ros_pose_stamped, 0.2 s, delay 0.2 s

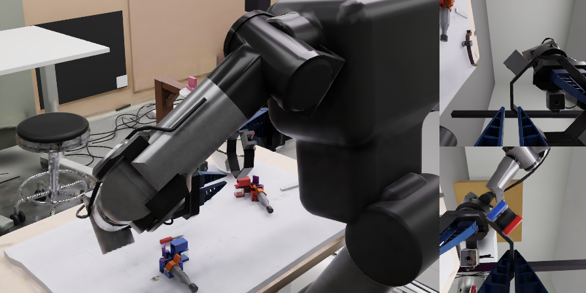R 248 6 296, 9 100 4, -1 -4 100, 4. L 261 55 188, -9 -100 -3, 0 -3 100, 14. Camera -554 884 768, 65 -65 -40, -71 -70 0
right_pose: {position: {x: 0.2481, y: 0.0058, z: 0.2965}, orientation: {x: 0.029, y: 0.694, z: 0.719, w: 0.036}}
right_gripper: {position: 0.0040}
left_pose: {position: {x: 0.2610, y: 0.0550, z: 0.1883}, orientation: {x: 0.717, y: -0.032, z: -0.031, w: 0.695}}
left_gripper: {position: 0.0139}

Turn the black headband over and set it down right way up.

right_pose: {position: {x: 0.2425, y: 0.0077, z: 0.2879}, orientation: {x: 0.042, y: 0.701, z: 0.711, w: 0.009}}
right_gripper: {position: 0.0000}
left_pose: {position: {x: 0.2609, y: 0.0550, z: 0.1883}, orientation: {x: 0.718, y: -0.033, z: -0.031, w: 0.695}}
left_gripper: {position: 0.0129}
